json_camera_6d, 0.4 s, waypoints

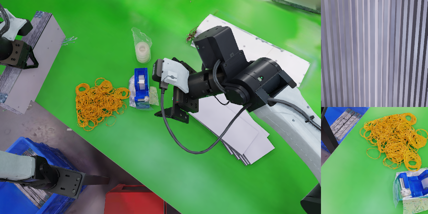R 2 -29 527, -77 17 61, 6 -94 34, 98. L -392 -131 615, 7 15 99, 98 20 -10, 47. Camera 734, 0 -34 -94
{"right": {"position": [0.002, -0.029, 0.527], "rotation": [-0.630, -0.302, -0.715, 0.061, -0.938, 0.342], "gripper": 0.098}, "left": {"position": [-0.392, -0.131, 0.615], "rotation": [0.209, -0.969, 0.132, 0.975, 0.197, -0.102], "gripper": 0.047}}

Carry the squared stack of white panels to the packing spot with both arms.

{"right": {"position": [0.002, -0.029, 0.527], "rotation": [-0.630, -0.302, -0.715, 0.061, -0.937, 0.343], "gripper": 0.098}, "left": {"position": [-0.444, -0.187, 0.642], "rotation": [-0.314, -0.941, 0.124, 0.947, -0.302, 0.106], "gripper": 0.001}}
